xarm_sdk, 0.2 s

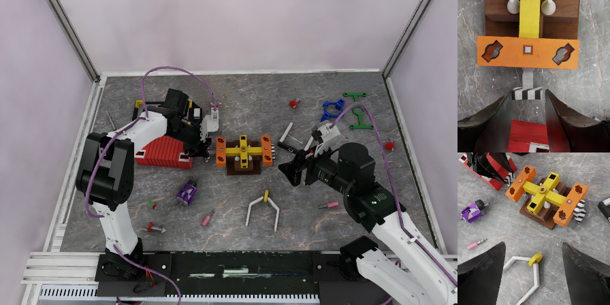R 232 -133 214, 70 64 -32, 57 -77 -28, 60. L 357 107 70, 6 -70 -71, -100 -8 -1, 32. Camera -172 6 956, 50 3 -86, 1 -100 -3
right.set_servo_cartesian([232.0, -132.7, 213.6, -138.2, -64.9, -2.6])
right.set_gripper_position(603)
left.set_servo_cartesian([357.2, 107.1, 69.6, -179.3, -44.5, -86.1])
left.set_gripper_position(318)

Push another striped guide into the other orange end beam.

right.set_servo_cartesian([232.0, -133.0, 213.4, -138.3, -64.8, -2.5])
right.set_gripper_position(605)
left.set_servo_cartesian([356.0, 103.6, 69.5, -179.5, -44.5, -86.9])
left.set_gripper_position(178)
